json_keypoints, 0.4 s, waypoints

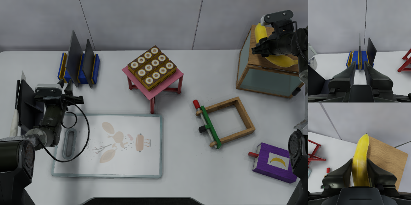R 548 -318 230, 53 12 -84, 27 -96 4, 35. L 468 319 124, 95 -3 -31, -4 -100 -1, 22. Camera 5 4 999, 41 2 -91, 2 -100 -2
{"right": {"points": [483.6, -332.1, 330.0, 540.1, -291.0, 228.5, 555.2, -344.2, 230.5]}, "left": {"points": [353.8, 322.8, 160.8, 467.1, 297.9, 123.8, 468.7, 340.2, 124.2]}}

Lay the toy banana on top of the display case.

{"right": {"points": [498.4, -371.1, 322.2, 565.7, -341.2, 226.9, 571.6, -360.3, 227.1]}, "left": {"points": [353.8, 322.8, 160.9, 467.2, 297.5, 123.8, 468.7, 340.6, 124.2]}}
